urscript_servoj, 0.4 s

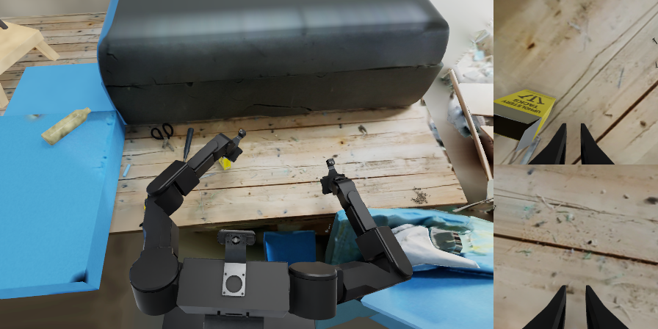R joints -30 52 34 -90 -58 -2 51, 517 -343 133, 62 20 -76, 31 -95 0, 17. L joints 66 -12 -66 52 60 -4 -69, 625 56 134, 27 -22 -94, -62 -78 0, 12. Camera -168 -41 1265, 55 3 -83, 5 -100 0
servoj([-0.5290, 0.9103, 0.5972, -1.5628, -1.0151, -0.0366, 0.8962]) # right
rq_move(213) # right
servoj([1.1452, -0.2112, -1.1471, 0.9140, 1.0471, -0.0643, -1.2045]) # left
rq_move(224) # left

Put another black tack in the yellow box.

servoj([-0.5259, 0.9084, 0.5981, -1.5660, -1.0131, -0.0394, 0.8940]) # right
rq_move(209) # right
servoj([1.1262, -0.1482, -1.1559, 0.9487, 1.0269, 0.0088, -1.1921]) # left
rq_move(222) # left
